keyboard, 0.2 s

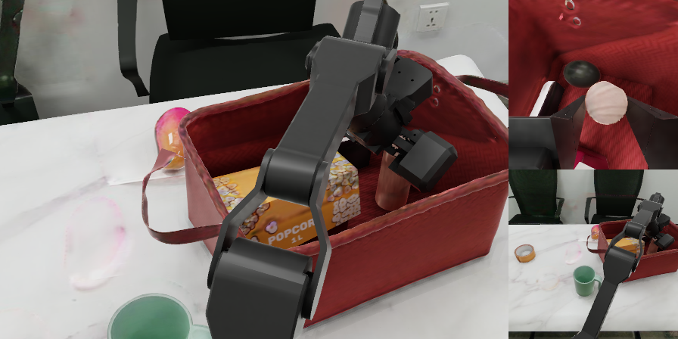R 185 604 638, 47 81 35, 62 -2 -78, 39. Camera 720, 0 71 71, 100 0 0

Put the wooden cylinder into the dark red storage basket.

> f11 x39
